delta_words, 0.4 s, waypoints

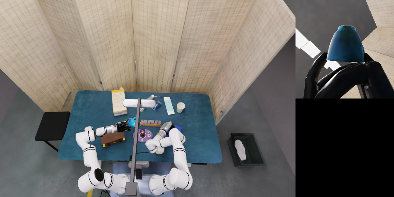R 221 1292 535, 27 96 -11, 20 6 98, 25, tips -22 102 112, -42 123 138, -43 79 93, -54 79 74, -68 84 61. L -110 1113 536, 53 -81 26, 65 58 49, 60, tips 35 83 128, 53 137 138, 49 78 87, 63 78 74, 72 83 55. Camera 1402, 2 83 56, 100 -2 0

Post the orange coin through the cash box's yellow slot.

R right 10 down 1 away 20 cw 3 tipright 10 close 12t500500501i500500500m500500500r500500500 L right 0 tipaway 0 close 11t500500500i500500500
